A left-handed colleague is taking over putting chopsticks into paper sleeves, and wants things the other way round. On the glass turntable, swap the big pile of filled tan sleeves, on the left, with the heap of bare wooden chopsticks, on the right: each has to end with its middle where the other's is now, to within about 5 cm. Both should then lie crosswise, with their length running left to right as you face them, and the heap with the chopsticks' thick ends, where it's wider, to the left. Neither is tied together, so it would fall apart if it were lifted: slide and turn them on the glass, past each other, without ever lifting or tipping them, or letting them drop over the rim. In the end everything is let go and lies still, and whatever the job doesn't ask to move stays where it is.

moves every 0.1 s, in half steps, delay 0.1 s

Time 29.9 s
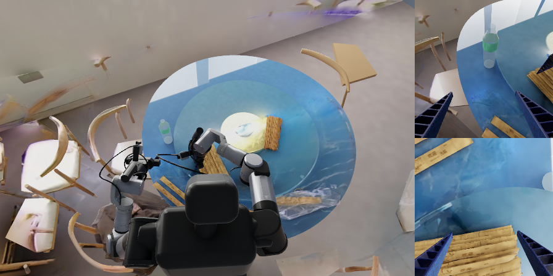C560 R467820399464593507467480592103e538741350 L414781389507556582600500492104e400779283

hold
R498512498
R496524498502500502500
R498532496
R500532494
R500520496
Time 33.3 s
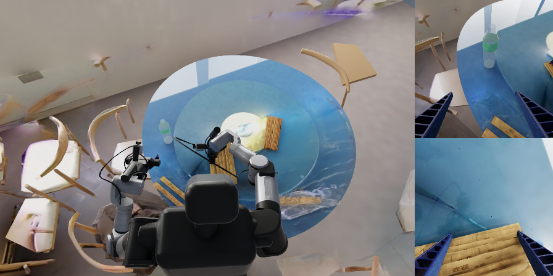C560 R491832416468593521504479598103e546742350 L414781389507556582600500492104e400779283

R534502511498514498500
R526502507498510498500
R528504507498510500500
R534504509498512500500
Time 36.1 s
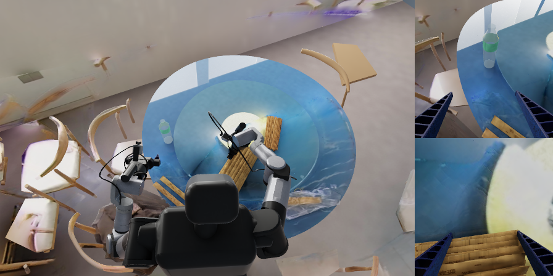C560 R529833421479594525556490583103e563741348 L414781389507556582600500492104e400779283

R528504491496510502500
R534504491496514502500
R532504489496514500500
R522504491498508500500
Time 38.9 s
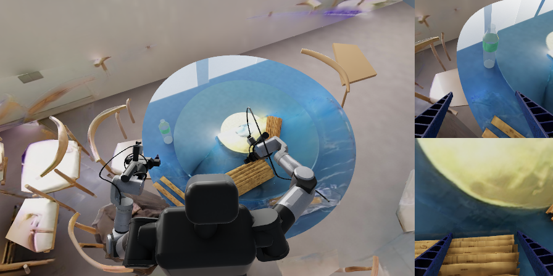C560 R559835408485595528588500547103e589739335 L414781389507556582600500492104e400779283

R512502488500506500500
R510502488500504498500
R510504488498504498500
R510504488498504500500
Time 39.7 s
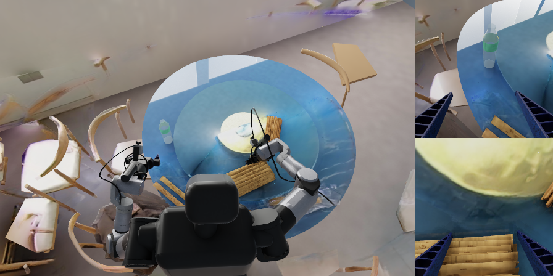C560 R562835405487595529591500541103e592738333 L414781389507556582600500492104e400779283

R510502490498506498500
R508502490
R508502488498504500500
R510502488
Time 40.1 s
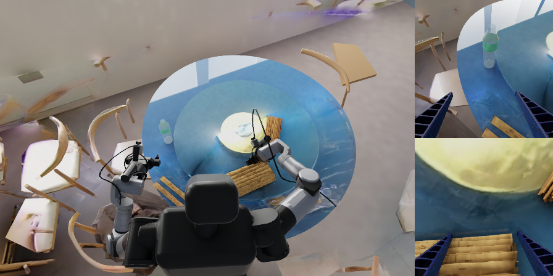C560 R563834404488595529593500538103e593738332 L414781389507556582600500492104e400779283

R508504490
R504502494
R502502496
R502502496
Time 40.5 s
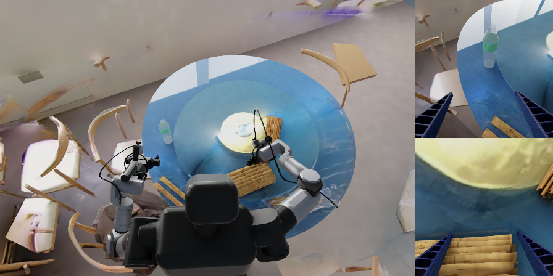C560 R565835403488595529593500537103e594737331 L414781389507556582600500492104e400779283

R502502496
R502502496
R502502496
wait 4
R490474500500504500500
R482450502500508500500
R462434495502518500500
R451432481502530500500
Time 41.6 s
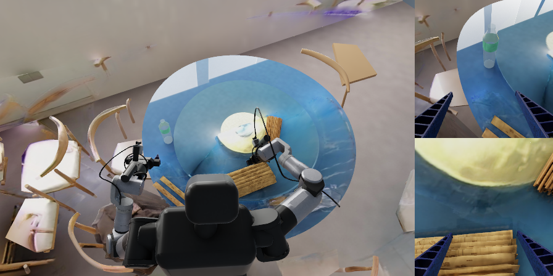C560 R563829401491596528595500530103e595735331 L414781389507556582600500492104e400779283

R453454481500522500500
R466474487500514500500
R474484489502514500500
R472484487502514500500
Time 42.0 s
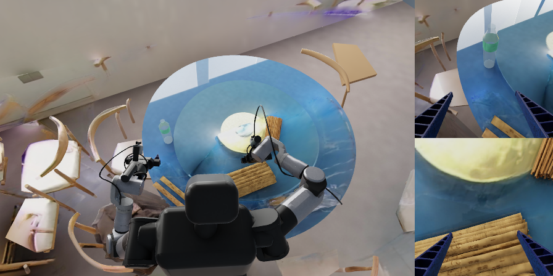C560 R556822397496596529599500514103e595731332 L414781389507556582600500492104e400779283

R478486489500510500500
R478488491500510502500
R476490489500516502500
R472490487502516500500
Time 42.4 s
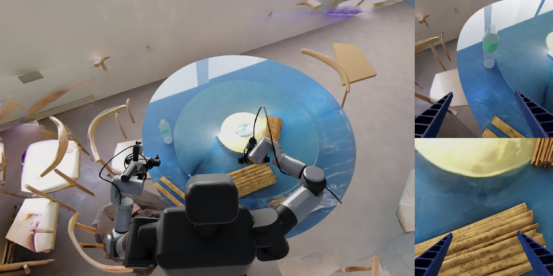C560 R553820393500596528600500503103e595731332 L414781389507556582600500492104e400779283

R470488487502514500500
R476490491500508502500
R478492491500510502500
R476492487500516502500
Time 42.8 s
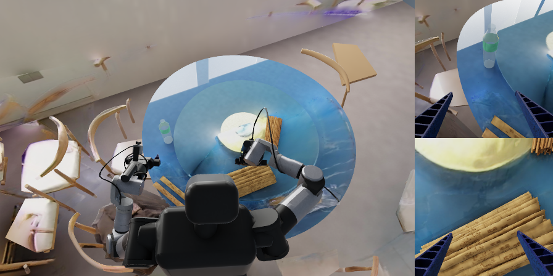C560 R549819390503596527600499493103e593732333 L414781389507556582600500492104e400779283

R470492487502516502500
R472490487502516500500e490516506
R478492491500508500500e492514504
R478496491500510502500
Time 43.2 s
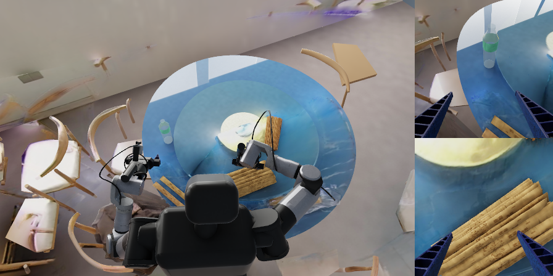C560 R545817386506596526598499481103e592733334 L414781389507556582600500492104e400779283

R478496487500516502500
R470494485502516502500
R472492487502516502500
R480494491500508502500
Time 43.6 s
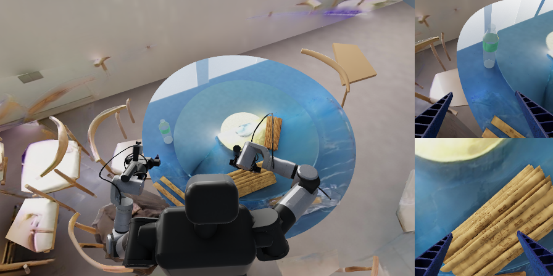C560 R542817383509596525595499469103e590735336 L414781389507556582600500492104e400779283

R480494493500510502500
R474494487502516502500
R470494485502516502500
R472496485500516502500
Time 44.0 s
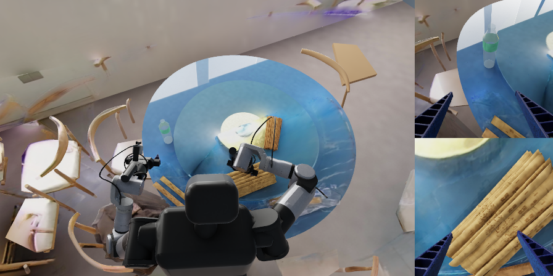C560 R538817379511597523592499460103e588737337 L414781389507556582600500492104e400779283

R480496493500510502500
R480496493502510502500
R476496487502514502500
R470496483500514502500
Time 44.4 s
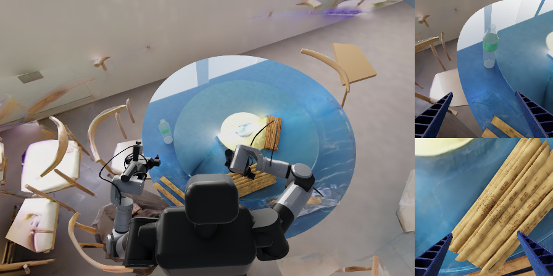C560 R535817376513597521587499450103e585738338 L414781389507556582600500492104e400779283

R472496485500516502500
R480496493502510502500
R480498493502510502500
R476498487500516502500e482492516
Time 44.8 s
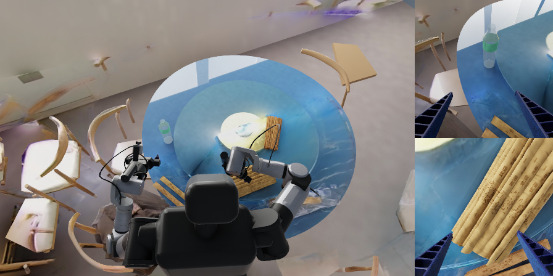C560 R531817373515597519581499442103e582740340 L414781389507556582600500492104e400779283

R470498483500516502500e480488517
R472498487502516500500
R480498489500510502500
R480498491500508502500
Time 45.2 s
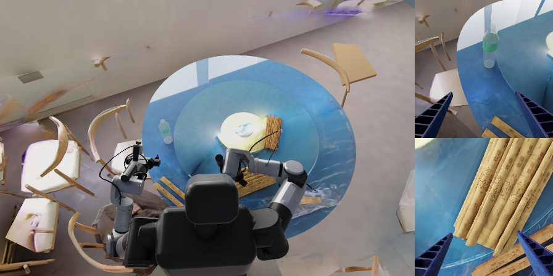C560 R527817369517597517574499433103e579739342 L414781389507556582600500492104e400779283

R478500487500514502500
R472500483500516502500e480488515
R474500483500518502500e480482517
R480498493502510502500
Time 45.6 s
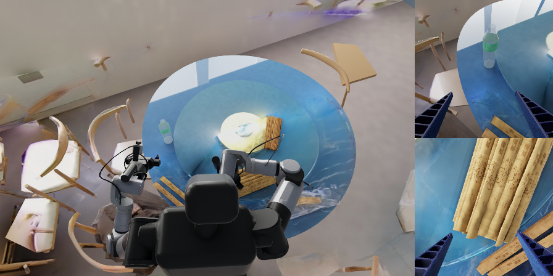C560 R524818366518597514566499425103e576740343 L414781389507556582600500492104e400779283

R480500491502508502500
R478500489500512502500
R476502487500512502500
R480502491500512502500e484484512
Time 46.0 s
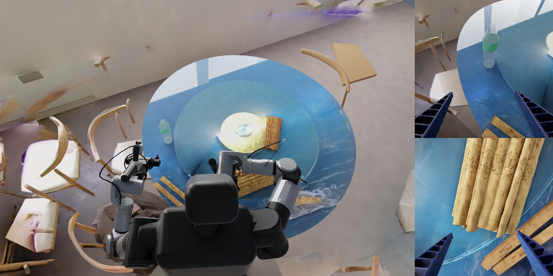C560 R520818363519597513559499419103e573739345 L414781389507556582600500492104e400779283

R482500494502510502500e486478514
R486498498502510500500
R488500496
R488502496500504502500
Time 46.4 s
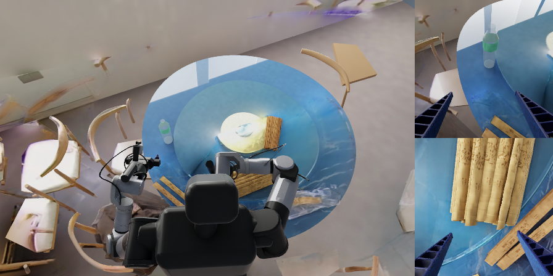C560 R518819361519598511553499415103e571738347 L414781389507556582600500492104e400779283

R488502498502506502500
R488504496502506502500e490486508
R490504496500506500500e490482510
R490500498500506500500
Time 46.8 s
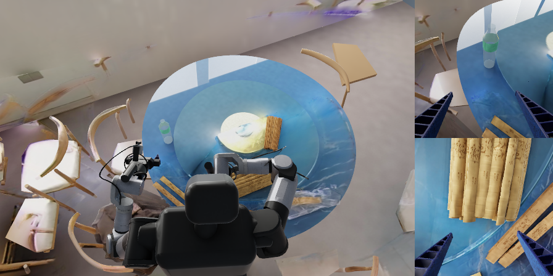C560 R516820360519598510549499413103e569737347 L414781389507556582600500492104e400779283

R488502498
R488502498502504502500
R488502498502506502500
R488504496500506502500
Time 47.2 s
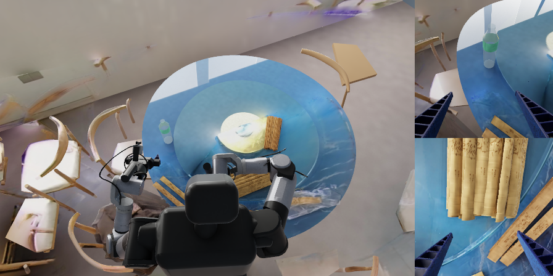C560 R515820359519598510546500411103e568736348 L414781389507556582600500492104e400779283

R490504496e490488506
R490502498500506500500e490486508
R490500502502506500500
R490502498502506502500
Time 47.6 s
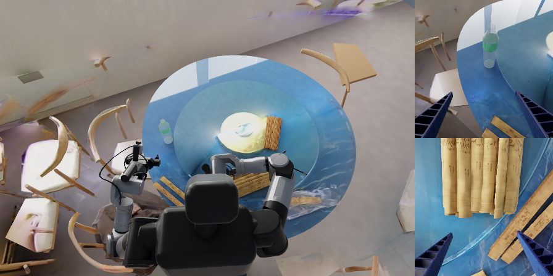C560 R514821357520598508543499410103e566736349 L414781389507556582600500492104e400779283

R492502500
R494500500
R494500502
R494500502
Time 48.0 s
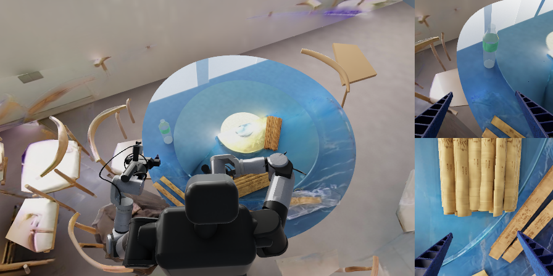C560 R513821357520598508541500409103e566736349 L414781389507556582600500492104e400779283

R494500502
R494498502
R496498502
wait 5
R498512504496502508500
R498524508494504516500
R506526506492506514500
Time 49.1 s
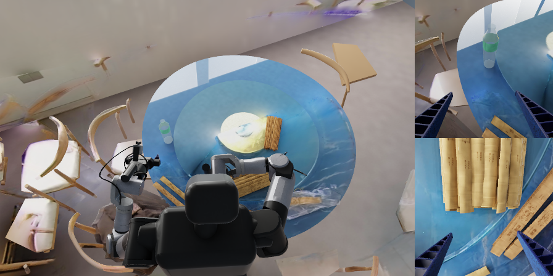C560 R511823358515599507541501409103e567737348 L414781389507556582600500492104e400779283

R504526504494502510500
R504528502496502506500
R506530502496502506500
R506524502
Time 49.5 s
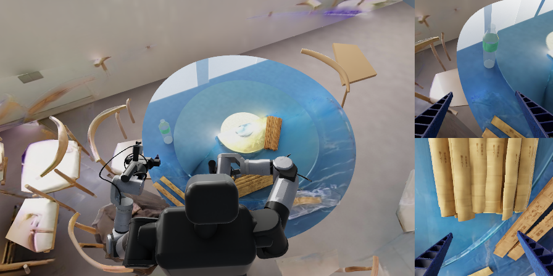C560 R511828359507600503539500408103e571739346 L414781389507556582600500492104e400779283

R512522504498502504500
R514526504498502504500
R520528505498502504500
R514518502
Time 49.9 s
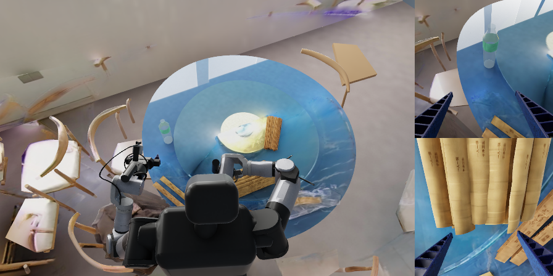C560 R512833360503600502538501408103e574741344 L414781389507556582600500492104e400779283

R520510505498502502500
R522504507496500506500
R528504513496504504500
R526502517500508500500
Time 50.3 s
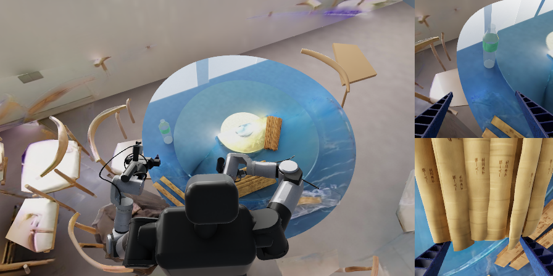C560 R515834361500600500538500408103e577741342 L414781389507556582600500492104e400779283

R527502519500508498500
R529502519500508498500
R529502519500508500500e516504488
R530502517498508500500e514506488
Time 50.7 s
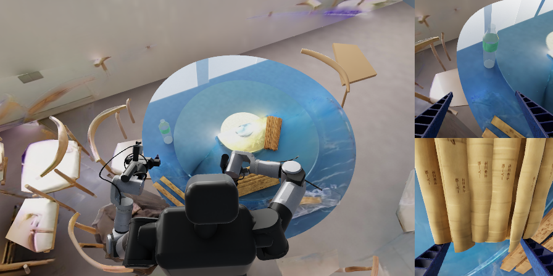C560 R520834365500600501534501406103e580740341 L414781389507556582600500492104e400779283

R530502517498508498500
R530502517500508498500
R530502515500508498500
R532502515498508498500
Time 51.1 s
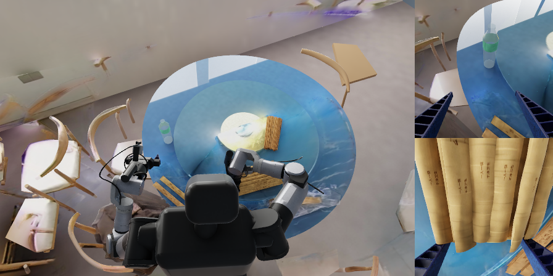C560 R524834368500600501529501404103e582740340 L414781389507556582600500492104e400779283

R530502517498508500500
R532502517500508500500
R532502515500508498500
R530502515500508498500
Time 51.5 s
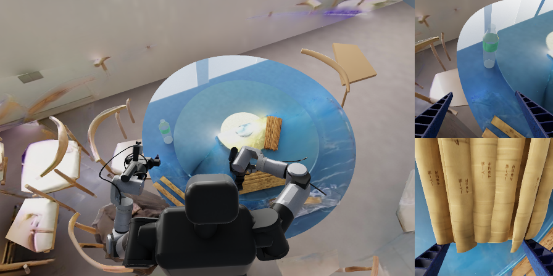C560 R529834372500600500524500403103e584740339 L414781389507556582600500492104e400779283

R530502515500508500500
R532502515498508500500
R534502513498508498500
R532502515500508498500
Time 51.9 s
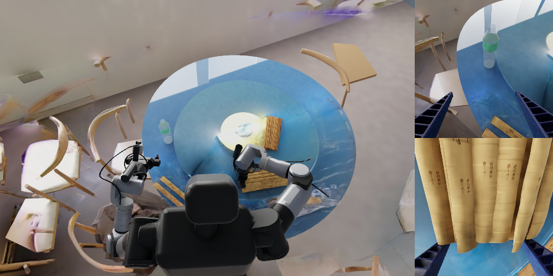C560 R534834375500600500519500402103e586739338 L414781389507556582600500492104e400779283

R532502513500508500500
R532500513500508500500
R534502513500508498500
R526502509498506498500
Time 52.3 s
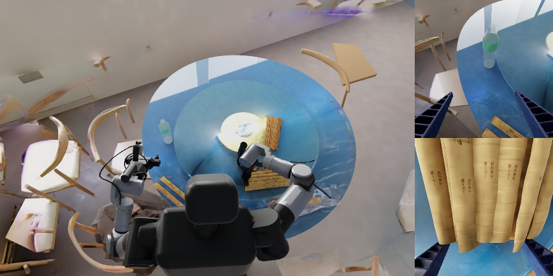C560 R540834378500600501514501401103e587738337 L414781389507556582600500492104e400779283

R526502507498506500500
R528500509500506500500
R518474506
R500448504500500498500
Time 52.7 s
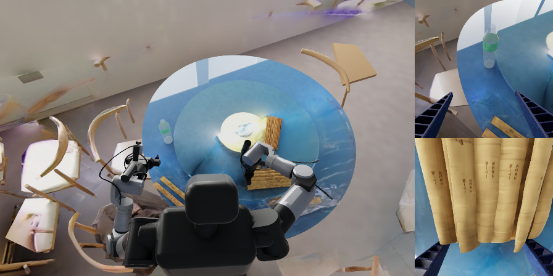C560 R544834380500600500510500401103e588737336 L414781389507556582600500492104e400779283

R503426522500486490500e494476514
R515418536502476484500e483474522
R517446538504480488500
R519478527502486492500
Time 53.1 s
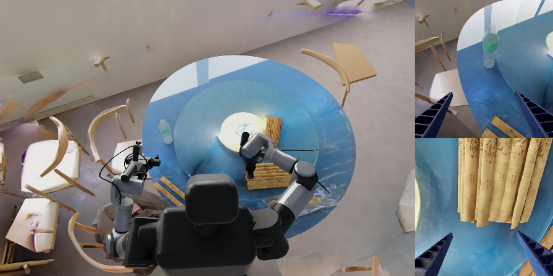C560 R546820385507600502521500402103e587732338 L414781389507556582600500492104e400779283

R522492519500488492500
R521490521502488490500
R521492521502488490500
R514496510500492494500
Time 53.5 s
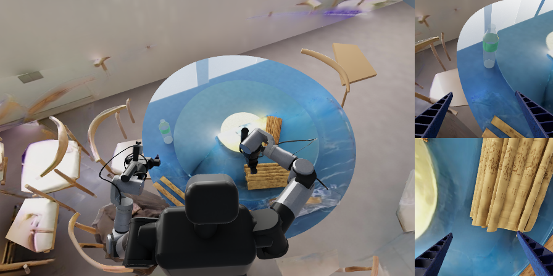C560 R549817390513599505530501405103e585730340 L414781389507556582600500492104e400779283

R516498510500492494500
R520498515502488494500
R524498519502488492500
R523498521502488492500
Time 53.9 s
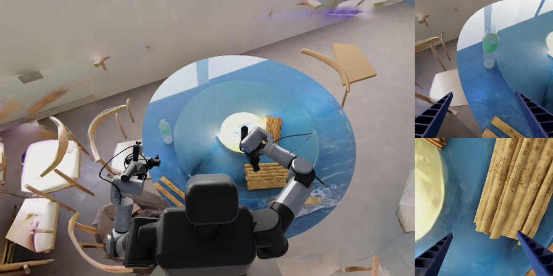C560 R552816393516598507537500407103e584730341 L414781389507556582600500492104e400779283

R523498521502488492500
R516500510502494494500
R514500510502492494500
R518500516502488494500
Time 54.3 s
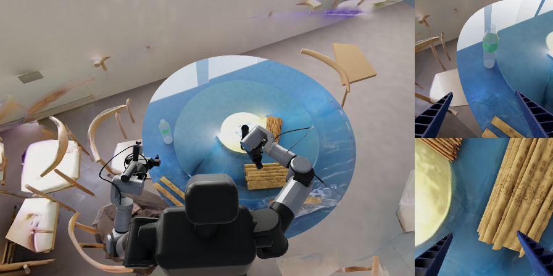C560 R556816396521597510544500410103e584729342 L414781389507556582600500492104e400779283

R521502521504488494500
R523502521504488492500
R524502519502488492500
R514500512502492496500
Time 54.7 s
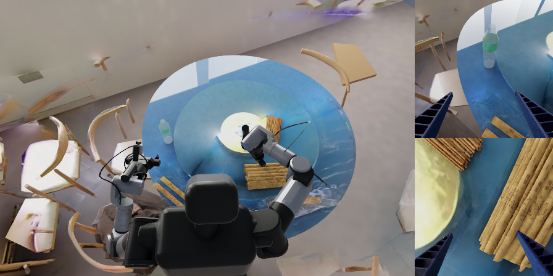C560 R560816401524596515552500415103e583729342 L414781389507556582600500492104e400779283

R514502512502492496500
R522502517504488494500
R526502519504488492500
R526502517504488492500
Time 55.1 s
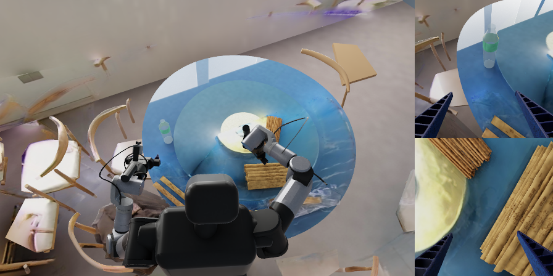C560 R563816404526595520559501419103e583729342 L414781389507556582600500492104e400779283

R526504519504488492500
R518502512502494496500
R518504510502494496500
R522504517504490494500
